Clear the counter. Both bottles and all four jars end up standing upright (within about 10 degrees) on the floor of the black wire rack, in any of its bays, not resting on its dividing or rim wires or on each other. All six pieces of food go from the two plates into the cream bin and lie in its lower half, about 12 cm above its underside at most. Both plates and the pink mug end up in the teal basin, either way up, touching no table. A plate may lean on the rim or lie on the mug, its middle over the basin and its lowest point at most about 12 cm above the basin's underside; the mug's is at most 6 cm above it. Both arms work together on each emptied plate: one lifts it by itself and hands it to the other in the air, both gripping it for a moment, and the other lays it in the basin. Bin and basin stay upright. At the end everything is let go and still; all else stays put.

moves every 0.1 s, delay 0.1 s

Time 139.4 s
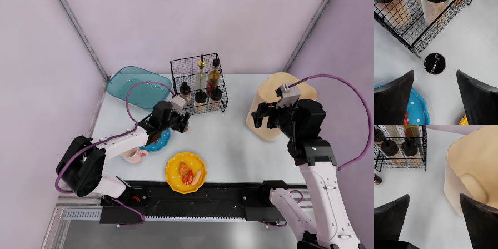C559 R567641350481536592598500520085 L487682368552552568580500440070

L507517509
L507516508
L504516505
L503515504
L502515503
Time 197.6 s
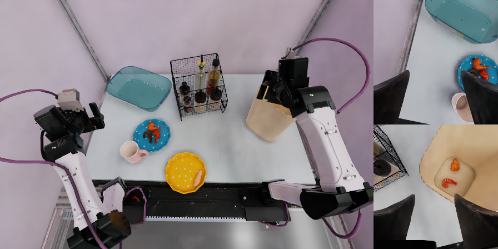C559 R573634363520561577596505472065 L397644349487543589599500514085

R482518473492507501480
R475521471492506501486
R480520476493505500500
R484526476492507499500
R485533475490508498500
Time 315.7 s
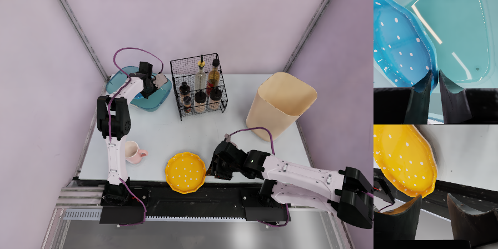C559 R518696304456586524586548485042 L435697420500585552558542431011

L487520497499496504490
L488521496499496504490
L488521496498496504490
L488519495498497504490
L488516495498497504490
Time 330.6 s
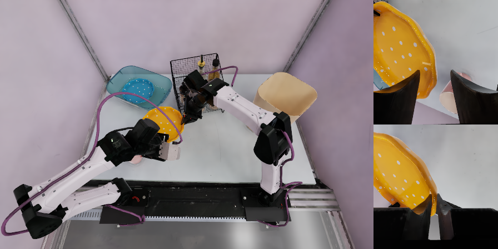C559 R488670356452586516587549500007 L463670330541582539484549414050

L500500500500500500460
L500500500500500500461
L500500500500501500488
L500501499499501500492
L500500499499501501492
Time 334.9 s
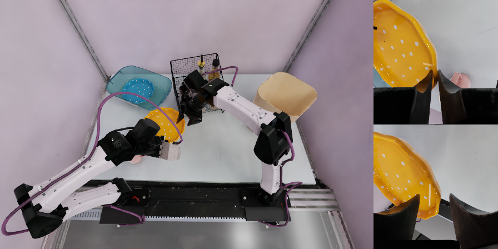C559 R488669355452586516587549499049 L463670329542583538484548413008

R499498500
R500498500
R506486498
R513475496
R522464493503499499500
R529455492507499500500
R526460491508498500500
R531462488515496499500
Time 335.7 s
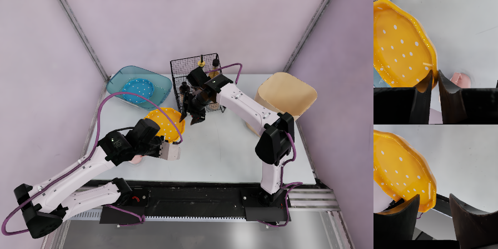C559 R492665355454587515588547497049 L463670329542583538484548413008

R535468487521494497500
R542477486525493495500 L495499512500497500493
R543479490530493494500 L491499525500494500493
R538480496531493495500 L487498538499491500493
R533482501530494495500 L488496544500491499493
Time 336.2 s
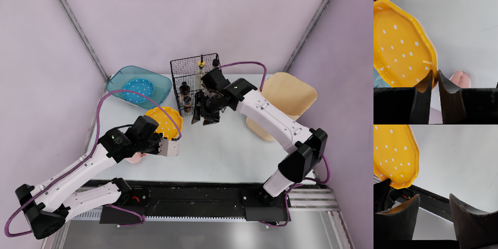C559 R506656347456585530590542511049 L460671333538584539489545412008

R527484504527495496500 L493493544502493497493
R525487505525495496500 L495491545503494496493
R525487504525495496500 L496490546503494496493
R526486503525495496500 L495490548503493496493
R519486504521496497500 L499491536504496497493
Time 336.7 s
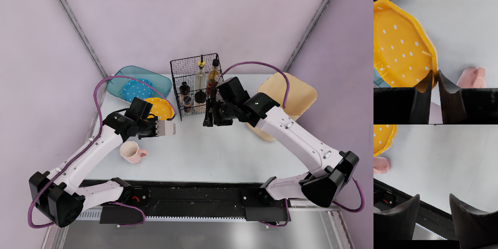C559 R517654345458577548591533526049 L453671349530586541504542409008

R519484504521496497500 L498492535504496497493
R520486505521497496500 L496492537503495497493
R524489502522496495500 L492491545503492497493
R520488503519497497500 L493492538503494498493
R520485504520497497536 L494492537504494498493
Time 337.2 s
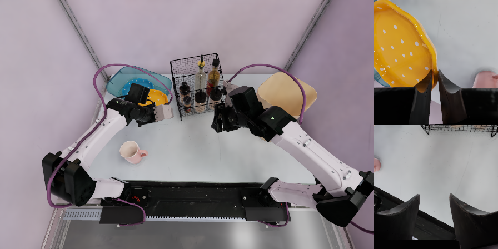C559 R525651342459569560590523536049 L450671364526586544515541410008

R520485505521497497536 L494492537503493498493
R524488503522497496525 L491491544503491498493
R519488503518498497500 L492493535502492498493
R517485504518498497500 L491494534502491498493
R514486505518498497500 L490493535502490498493
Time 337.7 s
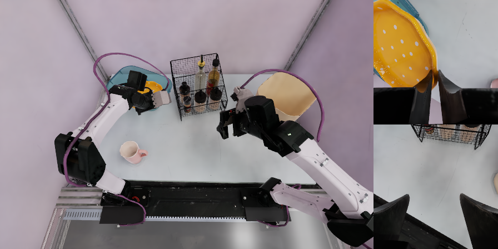C559 R532648340458559570590514542085 L446670378522586546524541412008

R517491504518498496500 L488492542502489498493
R514491504515498497500 L489494532501491499493
R512488505514498498500 L487496530500490500493
R508488506512498498500 L487496529499489500493
R507493504511498498500 L486494537499488499493
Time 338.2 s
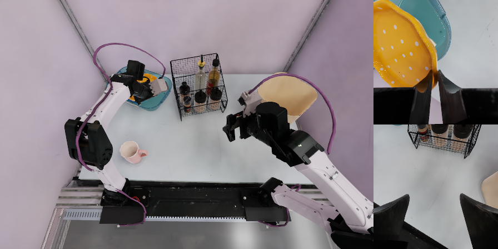C559 R538646340459550576589505545085 L442669392518585549535541416008

R505494503509498499500 L487495528500490500493
R502493503508498500500 L485497526499489500493
R500493505507499500500 L484497525497489500493
R498494505506499500500 L486495529498489500493
R498495504505499500500 L485501531498489500493
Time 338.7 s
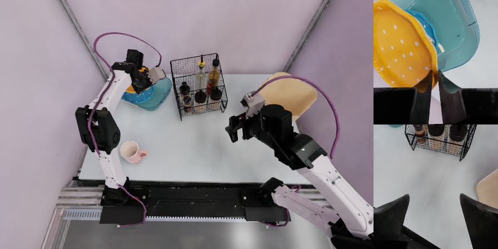C559 R540646339459548578589501546085 L438669407513585551546540421008

R499495505505499500500 L484507526497489501493
R500495504504499500500 L487515515496491501493
R500495503504500501500 L490521508497493501493
R499497501 L493526498497495501493
L496526497499497501493
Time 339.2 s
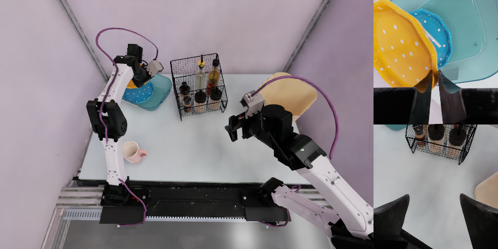C559 R539645341458544579588500547085 L433674417508586550554538425008

L498528499
L498526500502498501493
L498521503504498501493
L499518505505498501493
L499516505506498501493
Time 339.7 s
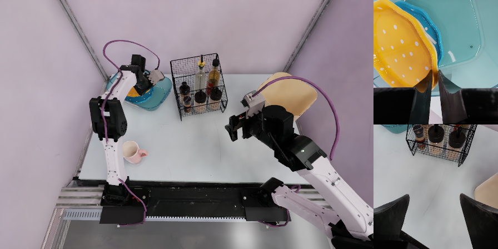C559 R539644341458543580589500547085 L433688415508589545554534424008

L499515505505499501493
L498509504505499501493
L499506504504499501493
L499506504504499501493
L498508503503499501493
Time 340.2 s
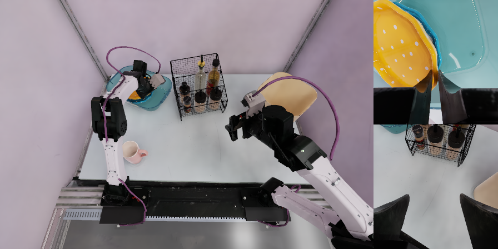C559 R539644341459543580589499546085 L433694417508587548555537425008

L498509500
L498510499
L498511499
L498513499
L498514499
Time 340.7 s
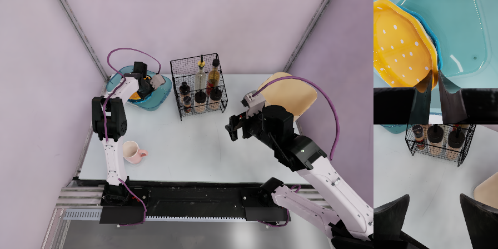C559 R539644341459543580589499546085 L433696418508586550555538426008

L498512498
L498508498
L498505498
L498504497
L498505497
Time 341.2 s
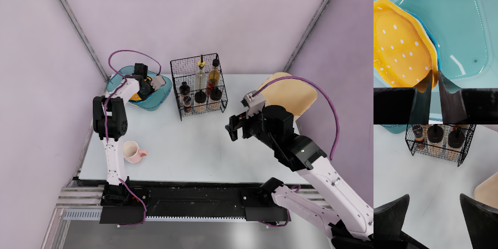C559 R539644341459543580589499546085 L433698418508586550555538426008

L498505497
L498504497
L499503496
L499502495
L500501495
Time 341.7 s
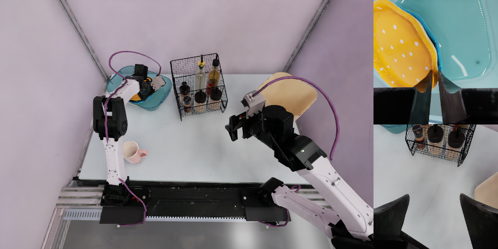C559 R539644341459543580589499546085 L433699418507586551555540427008

L500501495
L501500495
L500500495
L500500495
L500500495
L500500495
L501500495
L501500496
L501499496
L501499498
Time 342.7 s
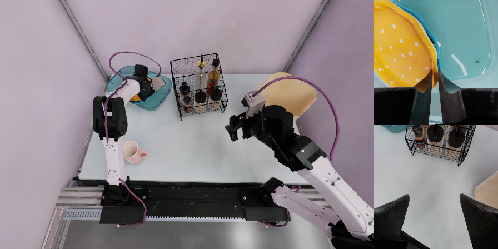C559 R539644341459543580589499546085 L432700417506587550556539426008

L502496501
L502497501
L502497501
L501497501
L501497501
L501497502
L501497502
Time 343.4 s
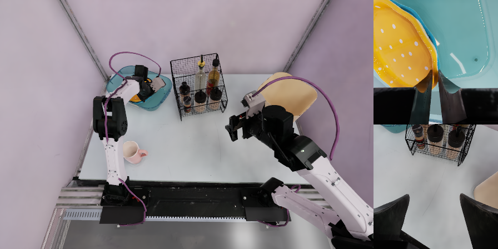C559 R539644341459543580589499546085 L432700417506587549556538426008

L501497503
L501497503
L501497503501500500519
L500497503501500500519
L500498502501500500517
L500503501
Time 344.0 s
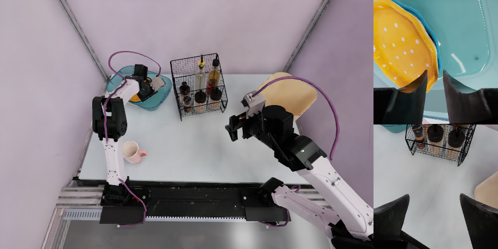C559 R539644341459543580589499546085 L432698417506586551555540426025

L501508500
L501509500
L500509500
L499498495
L498488489
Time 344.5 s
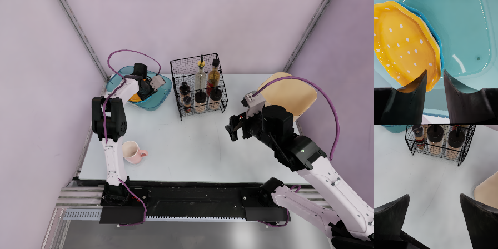C559 R539644341459543580589499546085 L432697418506585552555541427025

L499476485
L499464482
L498449478499498498500
L496441474500496497500
L494456462500492494500
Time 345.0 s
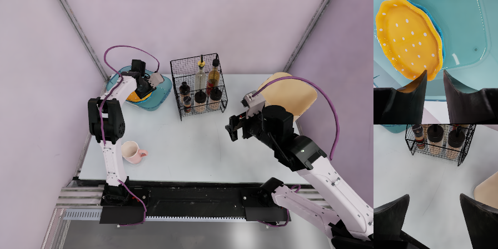C559 R539644341459543580589499546085 L432687415506585552555541427025

L493474451499489492500
L491493443497487490500
L493504458496490492500
L493505464498489491524
L495504465500489490524
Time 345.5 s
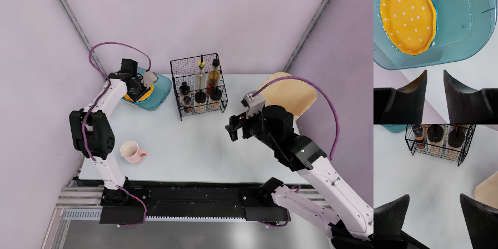C559 R539644341459543580589499546085 L429675400506584554565538434029

L494505453500487488518
L495499463501489490500
L496495466503489489500
L497498466502489489500
L495506455499487488500
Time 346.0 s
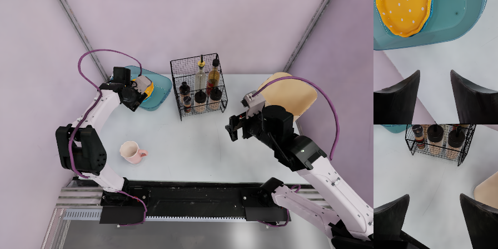C559 R539644341459543580589499546085 L426673386506582557575534444049

L496505463499490490500
L497503463500489489500
L497505461499489489500
L495508453498488488500
L497507462498490489500
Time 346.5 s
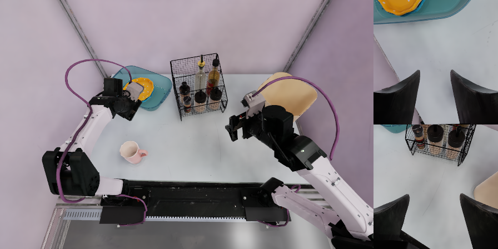C559 R539644341459543580589499546085 L424671372506579561585528455049

L497507460498490489500
L498510457496489488500
L496514448495488488500
L498513457494490489500
L499512456495491489500
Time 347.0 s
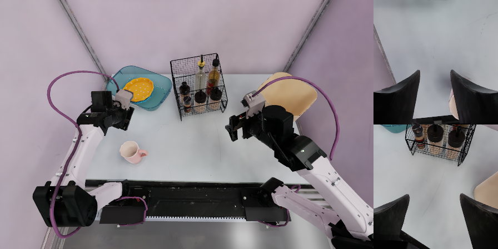C559 R539644341459543580589499546085 L420668358505575566593521469049

L499514455494490488500
L498517449493489487500
L500515457493491489500
L502515462493493489500
L503518466491495490500
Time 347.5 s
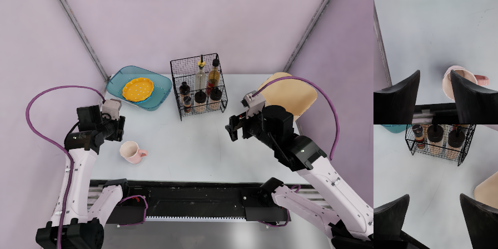C559 R539644341459543580589499546085 L417665344503570571597514482049

L502520467491495490500
L504519470491496491500
L505519474492497491500
L507519481492498492500
L506519484492498492500
